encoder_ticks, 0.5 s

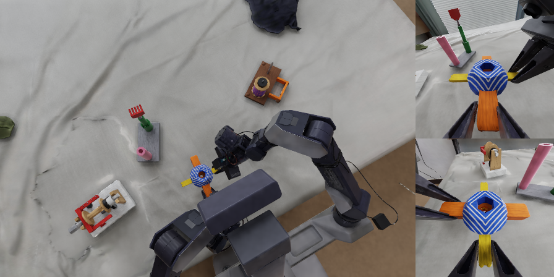R joints 34 118 -56 -11 15 -52, 296 -48 79, 2 57 -82, 99 -11 -5, 17. L joints -67 131 -45 -48 62 -25, 242 15 89, 73 0 -68, -12 -98 -13, 26. Camera 222 29 1070, 19 -11 -98, -50 -87 0
2438,3385,1410,1919,2219,1453,17,1288,3537,1539,1503,2752,1767,26

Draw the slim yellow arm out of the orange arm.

2394,3368,1467,1890,2248,1416,0,1294,3528,1565,1480,2744,1776,0
